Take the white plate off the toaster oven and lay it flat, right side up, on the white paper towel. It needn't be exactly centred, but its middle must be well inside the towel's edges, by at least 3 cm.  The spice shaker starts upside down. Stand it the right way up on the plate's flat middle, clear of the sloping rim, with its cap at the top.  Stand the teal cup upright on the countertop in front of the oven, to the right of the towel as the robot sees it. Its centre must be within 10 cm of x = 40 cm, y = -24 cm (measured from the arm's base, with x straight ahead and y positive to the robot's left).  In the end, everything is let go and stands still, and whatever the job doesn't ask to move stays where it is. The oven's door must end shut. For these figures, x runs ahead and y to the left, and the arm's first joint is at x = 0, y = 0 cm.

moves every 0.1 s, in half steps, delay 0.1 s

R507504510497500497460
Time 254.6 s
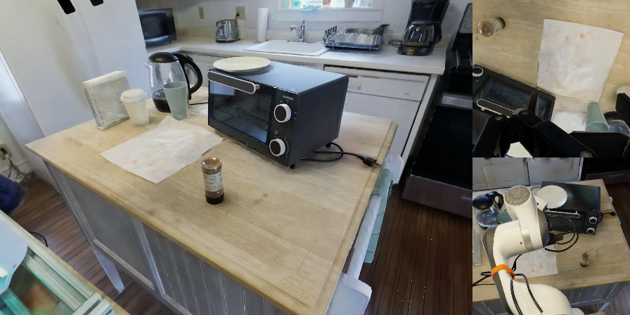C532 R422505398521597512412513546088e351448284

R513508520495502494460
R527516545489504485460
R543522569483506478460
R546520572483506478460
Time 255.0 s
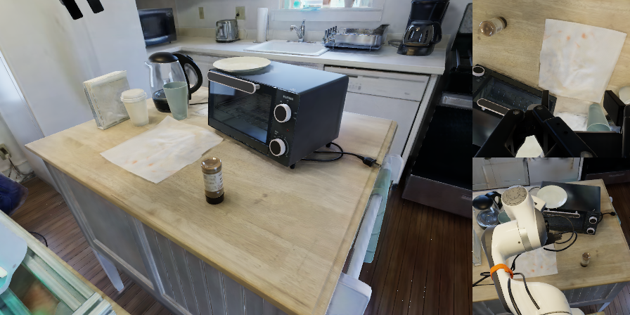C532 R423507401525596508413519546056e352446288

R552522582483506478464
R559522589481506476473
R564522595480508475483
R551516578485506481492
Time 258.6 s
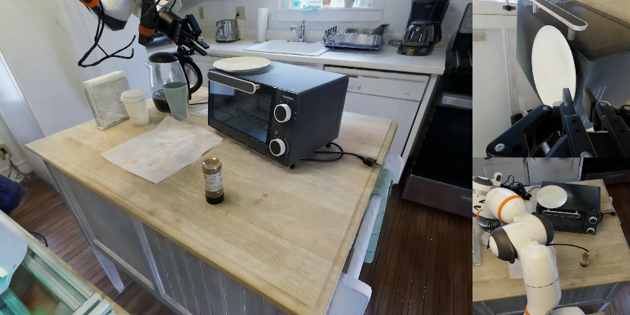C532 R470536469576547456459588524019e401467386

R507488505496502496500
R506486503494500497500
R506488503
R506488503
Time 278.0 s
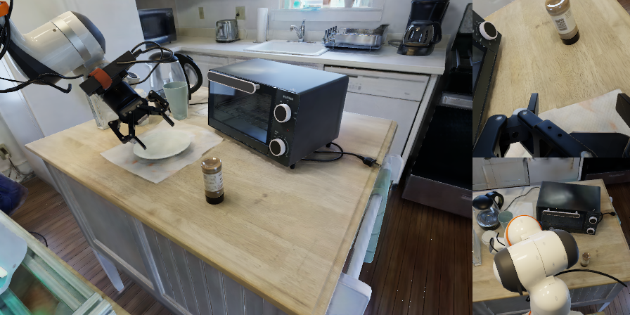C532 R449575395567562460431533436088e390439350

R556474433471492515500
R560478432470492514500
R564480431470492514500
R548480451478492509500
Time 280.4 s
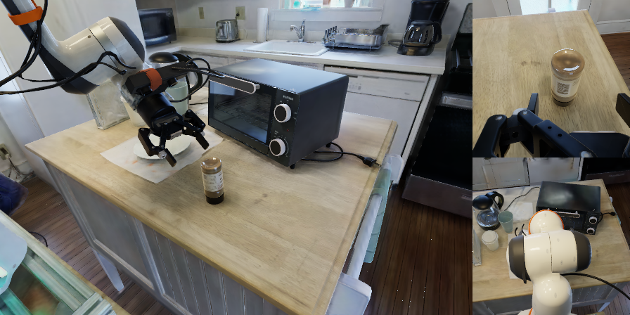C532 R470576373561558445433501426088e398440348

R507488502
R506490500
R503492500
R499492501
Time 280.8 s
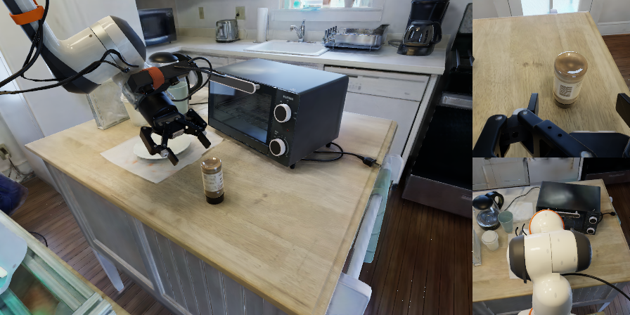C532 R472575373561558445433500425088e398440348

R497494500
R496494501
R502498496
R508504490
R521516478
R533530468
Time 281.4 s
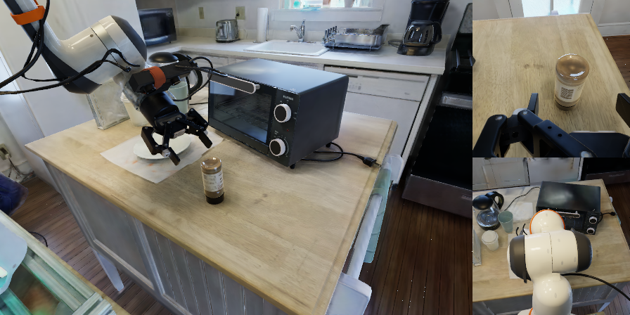C532 R473575373561557446434500425088e399440348

R539544460
R543552455
R536546465
R527538476
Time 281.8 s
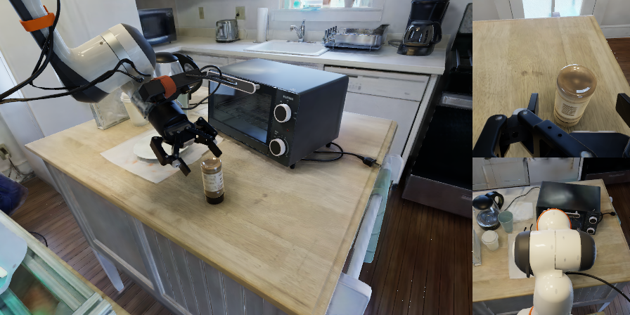C532 R479579367562557446435499424088e403441348

R515526492503502497460
R506516500503502497460
R501510504503502497460
R498506504503502497460
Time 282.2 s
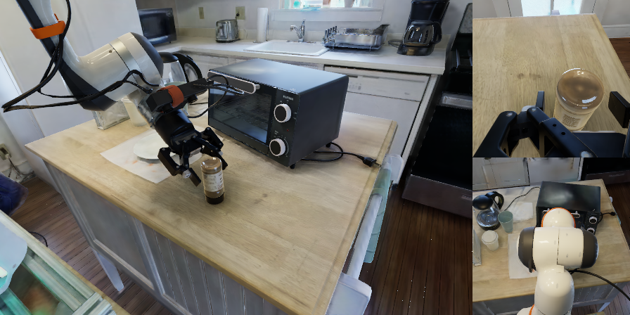C532 R481583364561557445435498424065e406443349

R498504504503502497460
R498504504503502497460
R498506504503502497460
R497506503503502497460
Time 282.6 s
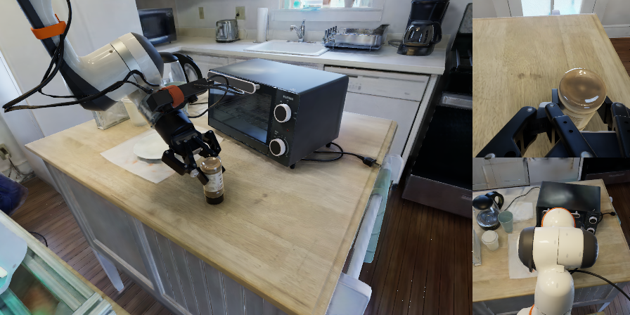C532 R482583365561557446435498424045e406443349

R497506503503502497460
R497506503503502497460
R497506503
R497506503
R497506503
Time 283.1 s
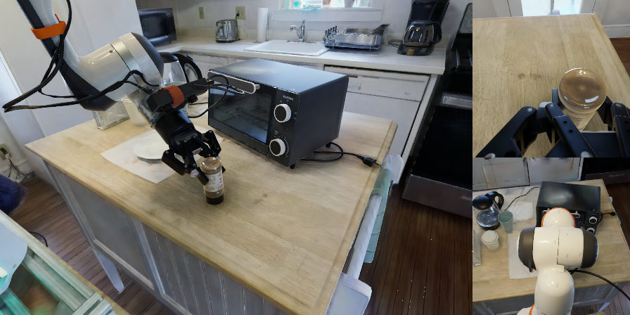C532 R482583365561557446434499425045e406443349

R497506503
R497496503
R497488503
R497466503
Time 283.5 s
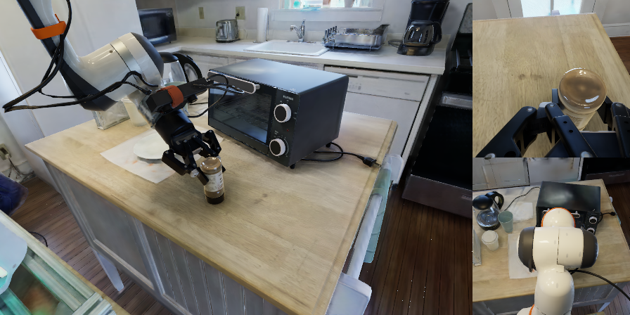C532 R482583365561557446434500425045e406443349

R499444501
R497434500
R494432497
R492444494
R488458489
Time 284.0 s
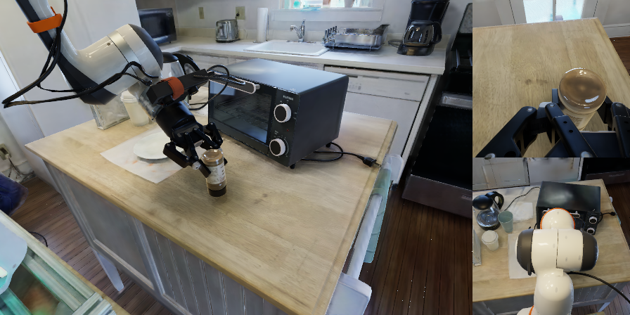C532 R483578366562557447434502425045e404441348

R485468486
R484474485
R485476486
R486476488
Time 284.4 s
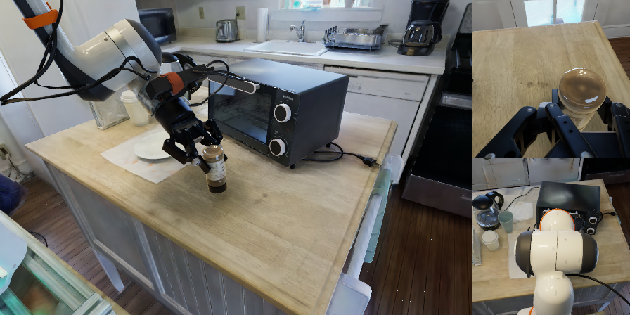C532 R483576366563557447434502425045e402441347

R486476488
R486476488
R486476488
R486476488
R486476488
R489476491
R492480491
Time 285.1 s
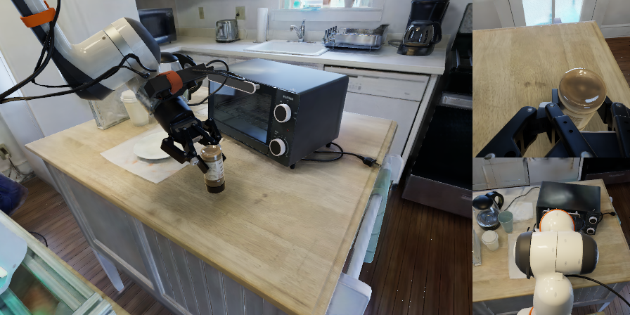C532 R482575366561558446434500425045e401440346

R495488494
R496494496
hold
hold
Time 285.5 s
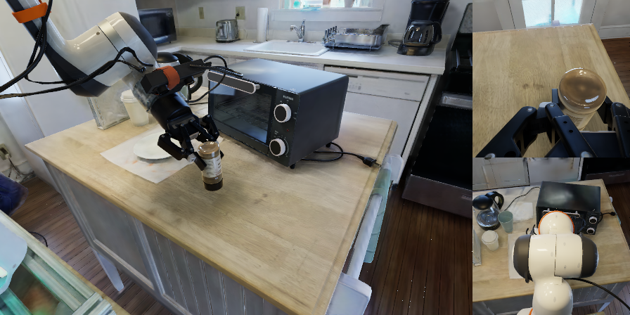C532 R481573365562558446434500425045e399439344

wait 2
R501500499503502503490
R503502500505502506490
R503506503515502516490
R505510506524502527490
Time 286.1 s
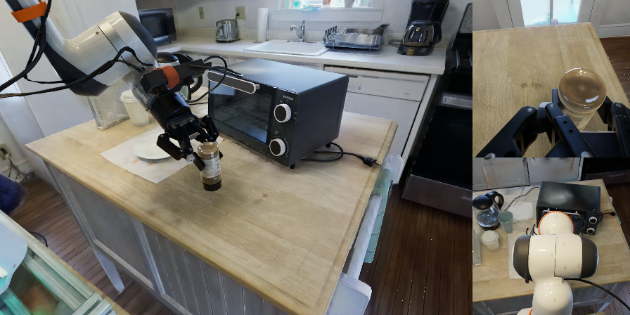C532 R481574365559560447433500425045e398438343

R507512505532502533490
R510510502535502536490
R508510500538502539490
R504512502538500539490
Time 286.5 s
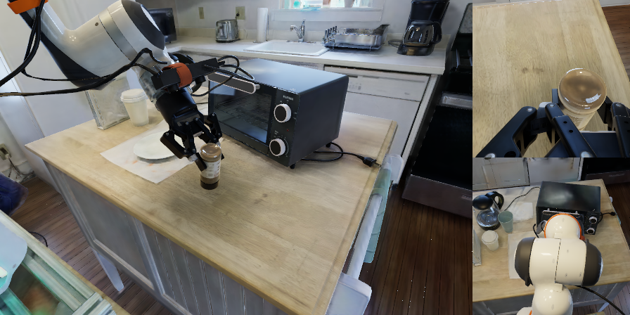C532 R481576367548576455432499426045e397437339

R504514504540500539490
R503516506540500539490
R501516504539500537490
R504516504536500537490
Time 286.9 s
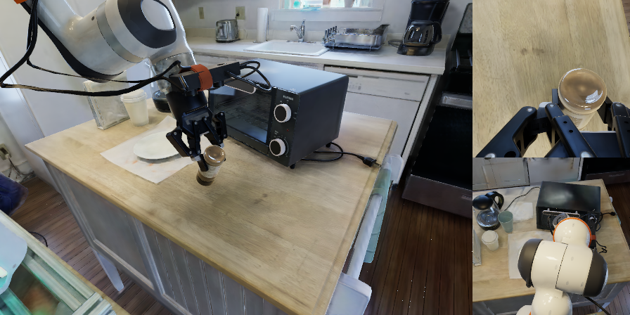C532 R481577368527593474431499428045e396436335

R504518504538500536490
R504520504538500536490
R510524505538500536490
R512526505538500536490
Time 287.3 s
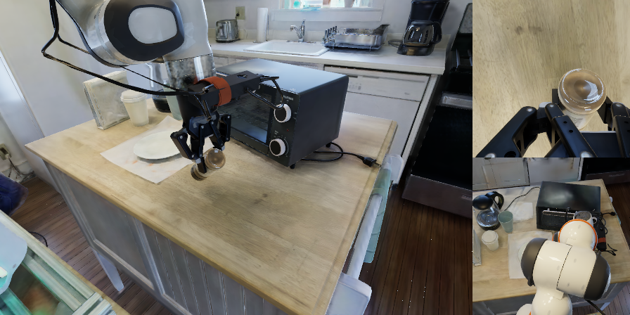C532 R479578369507600494430500428045e398436333

R514532504536500537490
R512536505536500540490
R512538508536500543490
R514538512537498544490
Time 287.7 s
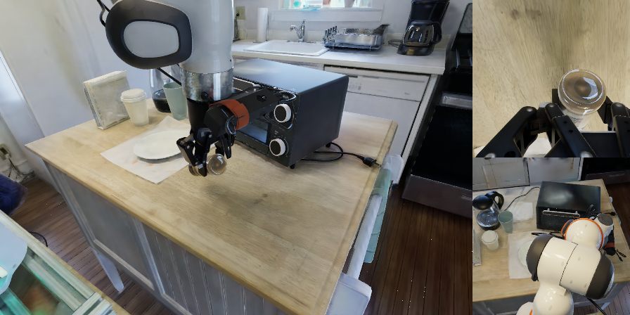C532 R479580368489598514429502430045e403438333

R515538514537498544490
R513540515537500544490
R513542515533500540490
R513546515532500536490
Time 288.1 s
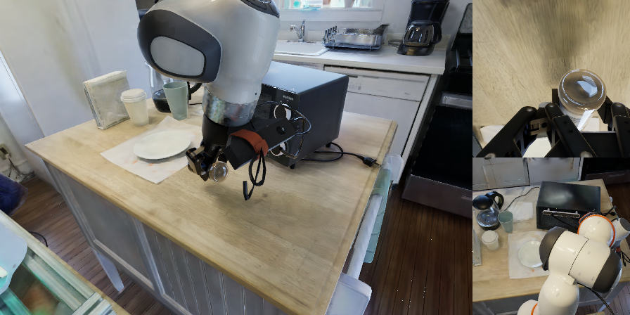C532 R479583369471590531428501430045e412442333

R511552515523498528490
R509554513516498521490
R506546513511498515490
R505540514508498512490
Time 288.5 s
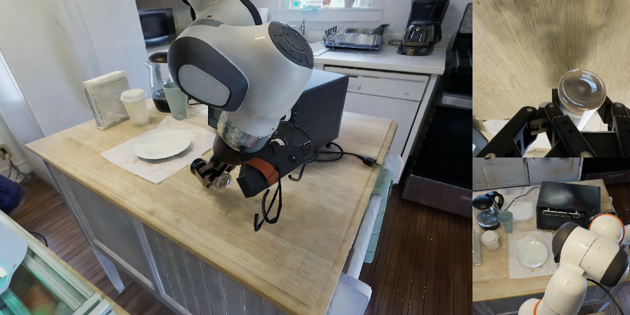C532 R480588369464585539428501430045e421447333

R504534510505500509490
R504532507505500509490
R503526506504500507490
R504528504504500507490
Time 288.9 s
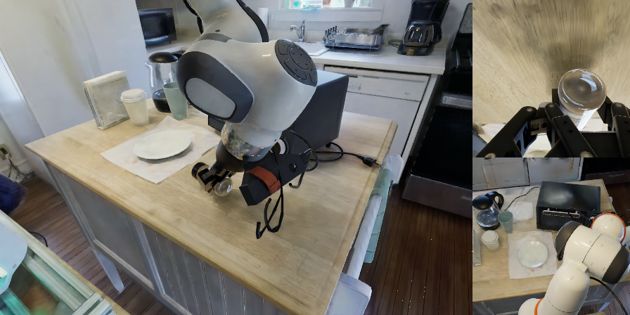C532 R480591370462584539429501430045e424449333

R504530504504500507490e533524483
R504528504503500506490e532524482
R506528503
R507526499
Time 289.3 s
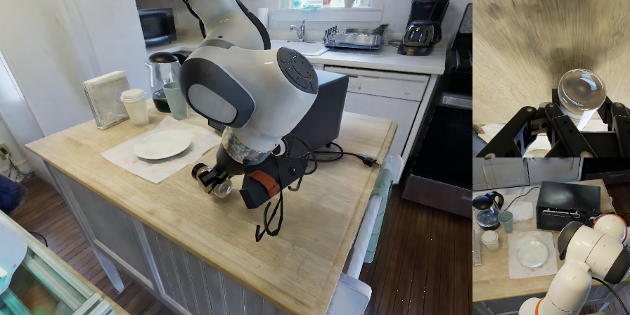C532 R480592371461582541428501430045e426450332

R506524497
R506524497
R506524497
R507524496
R507524496
R507522496
R507522496
R506522495
R506522495
R506524495
R506524495
R506524495
R506522495
R506522495
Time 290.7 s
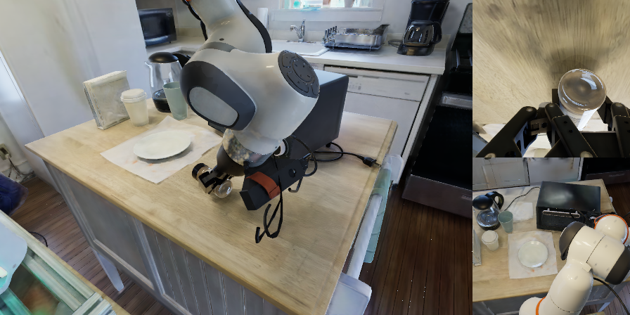C532 R480593371461582541428501430045e426450332

R506520497
R506518497
R506516497
R506514497
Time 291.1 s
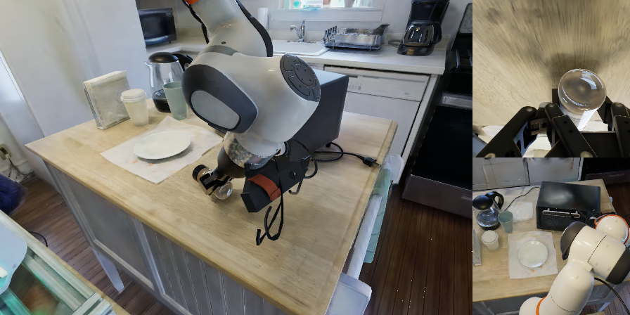C532 R480594371460582541428501430045e427451331

R504514496
R503514497
R501510499
R501506499
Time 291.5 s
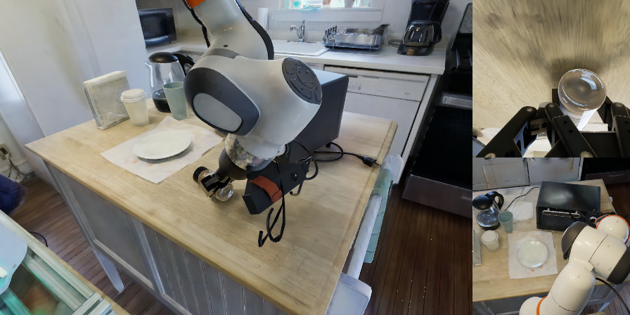C532 R481595371460582541429500430045e428452331

hold
hold
hold
hold
hold
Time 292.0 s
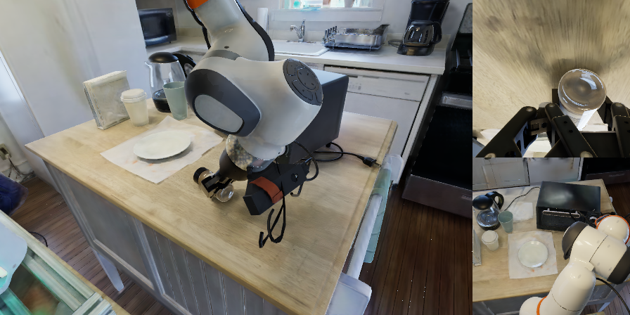C532 R481595370460582541429500430045e429452331

hold
hold
hold
R500502500500500500540
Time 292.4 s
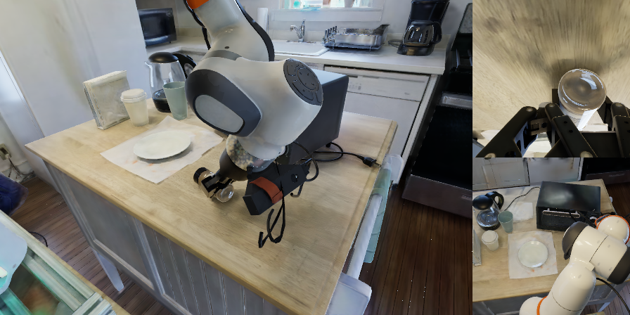C532 R481595371460582540429499430045e429452331

R500502500500500500540
R500502500500500500540
R500502500500500500535
R500500500501500499526
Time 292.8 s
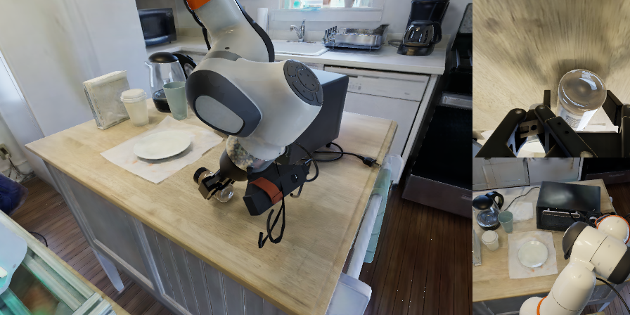C532 R481596371460582540429499430066e429452331

R500498500501500499517
R500498500501500499508
hold
hold
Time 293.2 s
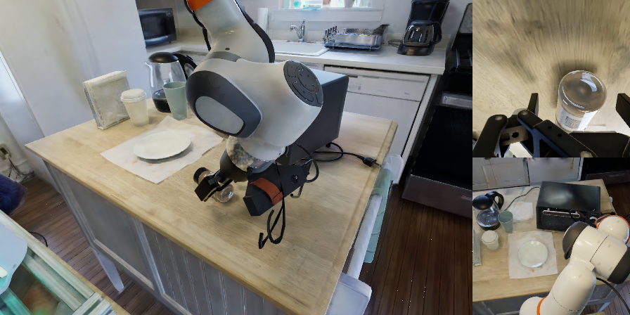C532 R481596370460582540429500430088e429452331

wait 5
R497494503497500497500
R496490504493500493500
R490482507482500484500
R483470508472500474500
R474460510462500467500
R470452511458500462500
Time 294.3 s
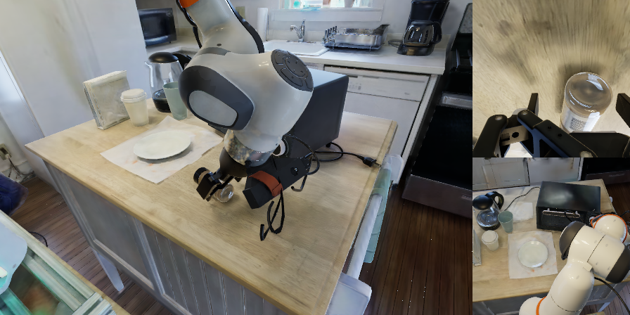C532 R483596372469589532429501430088e424449333

R468456507457500461500
R470462500460502461500
R474474492460504461500
R478480488460504461500
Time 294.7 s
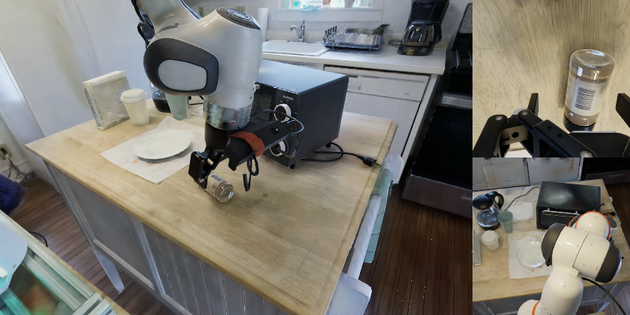C532 R481591375487598512430500429088e414443337

R482486486461504460500
R483486491461506460500
R485486492462506458500
R488486495464506460500
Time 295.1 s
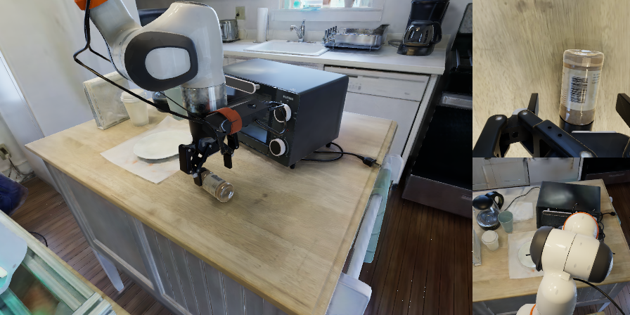C532 R479591374505600493431498428088e408441340

R490484495465506459500
R493484495465506459500
R496484490464508460500
R501484486462508461500
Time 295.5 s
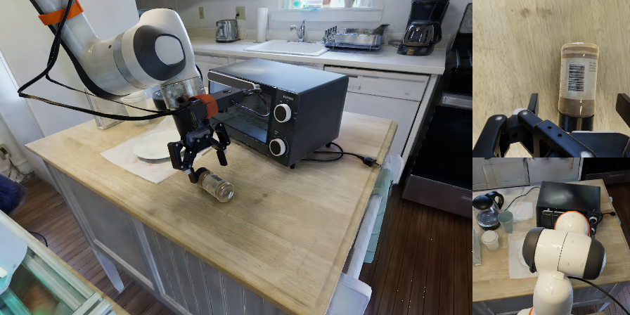C532 R477590375527593474431499428088e405441344

R509484486469508466500
R516484488473506470500
R520488487481506479500
R522492486488506487500
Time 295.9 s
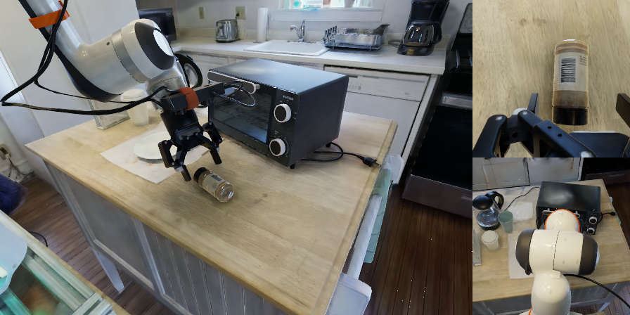C532 R475589375537586464431499428088e403441347

R523494487492506491500
R522492486495506491500
R520492487495506491500
R519492485493506493500
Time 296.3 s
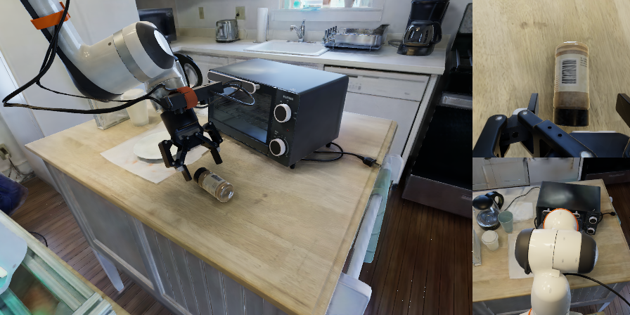C532 R475589375538584462430499428088e403441348

R518494487493504493500
R518494487493504493500
R518494487493504493500
R518494487493506493500
R518492487493506493500
R515494492495504494500
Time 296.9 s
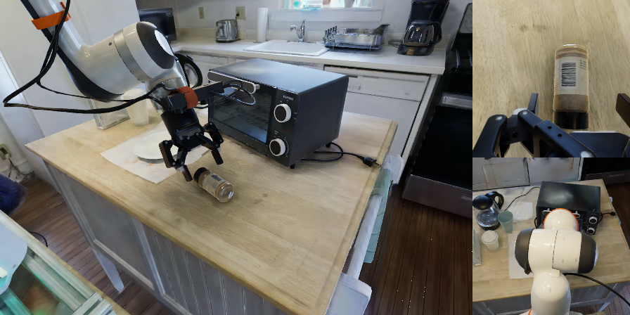C532 R476589374539584461430499429088e403441348

R513496494496502493500
R510496493497502494500
R510496493496504496500
R507496493496504496500
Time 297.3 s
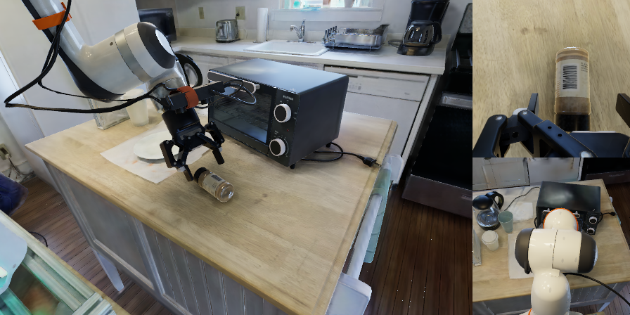C532 R477589374539583461430500429088e403441348

R507496493496504496500
R507496493496504496500
R507496493496504496500
R507496493496504496500
R507498496
R506498497
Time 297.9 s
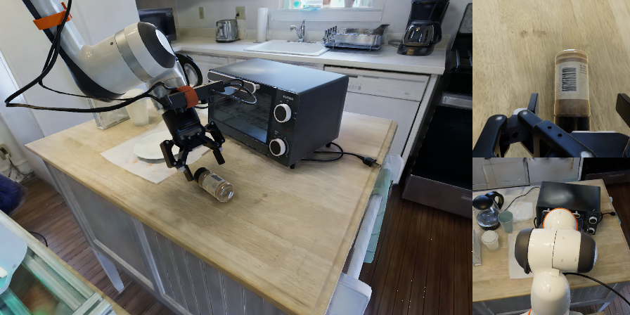C532 R477588374540582459429500430088e403441348

R504500499
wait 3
R501508499
R500518500500504500500
R499530501
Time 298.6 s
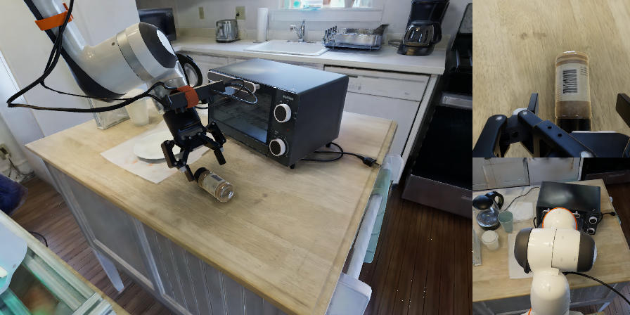C532 R478589374540582458428500430088e403442349

R498540504500506500500
R500538506
R501530507
R504520507503500500460
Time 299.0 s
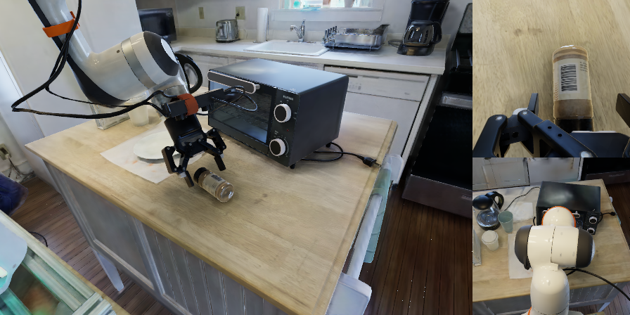C532 R477593373539581456426499433088e406444352

R504510507504500502460
R501506507504500502460
R500504506504500502460
R500504506504500502460
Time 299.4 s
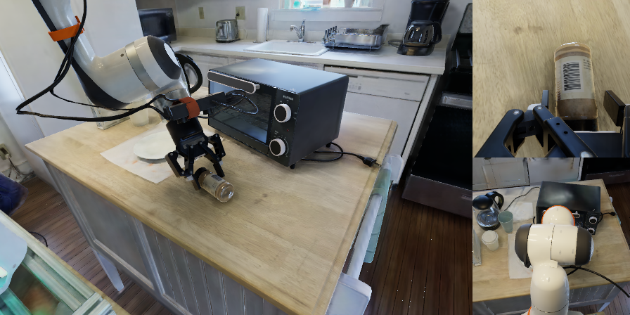C532 R478594373539581456426499433061e407445354

R498504504504500502460
R498504504504500502460
R498504504504500502460
R498504504504500502460
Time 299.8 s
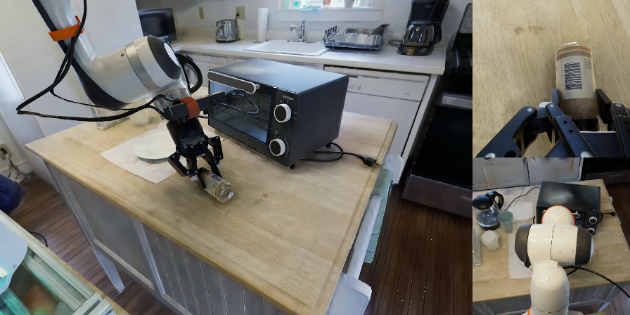C532 R478594373539581456426499433045e407445354

R498504504504500502460
R498504504
R497504506
R497504506
R498504504
R498492504
R497480506
R497454503
R496428501
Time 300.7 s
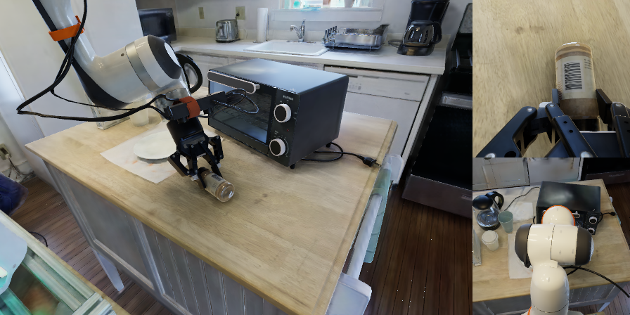C532 R478594374539581456426500433045e406444353

R494420500
R490420492
R484440485
R478460482
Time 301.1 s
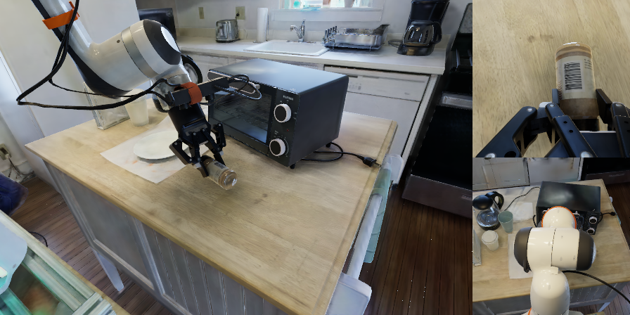C532 R480586376540582459426502433045e403442350

R478474482496500504490
R480482483496500504490
R484484488
R488486489
